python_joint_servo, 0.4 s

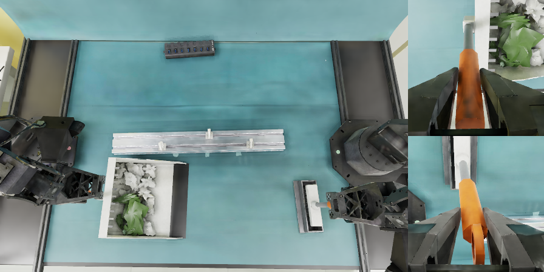R joints 44 -27 28 -3 85 -49, -147 -294 232, 1 9 -100, -5 99 9, 19. L joints -30 -22 31 -1 81 -119, -124 264 198, 0 1 -100, -2 -100 -1, 18. Camera -167 -14 786, 27 1 -96, 1 -100 -1
right.servo_j([0.762, -0.468, 0.495, -0.060, 1.481, -0.861])
right.gripper.move(0.019)
left.servo_j([-0.524, -0.377, 0.533, -0.014, 1.421, -2.075])
left.gripper.move(0.018)

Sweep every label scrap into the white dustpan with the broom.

right.servo_j([0.757, -0.464, 0.492, -0.054, 1.486, -0.864])
right.gripper.move(0.040)
left.servo_j([-0.524, -0.377, 0.531, -0.014, 1.424, -2.075])
left.gripper.move(0.040)
